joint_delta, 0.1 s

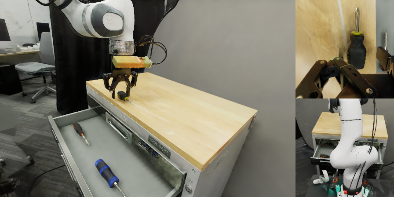R joints 19 24 -9 -108 4 132 -74, 617 122 19, -1 -1 -100, -99 13 1, 62. Camera 320 -367 265, 62 67 -41, 75 -65 7

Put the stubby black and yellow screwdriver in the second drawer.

R499513501510502508497460
